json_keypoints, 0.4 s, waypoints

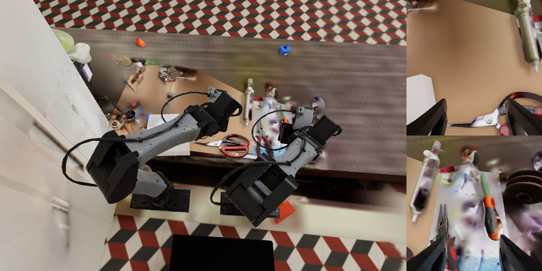R 262 -292 119, 76 2 -65, -3 -100 -7, 56. L 273 -11 149, 67 -6 -74, -13 -99 -4, 62. Camera -187 8 839, 48 2 -88, 6 -100 1
{"right": {"points": [170.9, -295.0, 196.0, 263.6, -254.8, 121.0, 261.4, -330.2, 116.0]}, "left": {"points": [193.3, -4.4, 238.4, 267.9, -51.7, 147.5, 278.4, 29.3, 150.7]}}

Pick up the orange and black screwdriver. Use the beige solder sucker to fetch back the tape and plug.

{"right": {"points": [166.5, -335.3, 117.7, 274.9, -290.8, 72.3, 279.4, -365.2, 71.4]}, "left": {"points": [246.9, -144.2, 132.4, 347.8, -195.5, 75.5, 356.2, -114.8, 75.6]}}
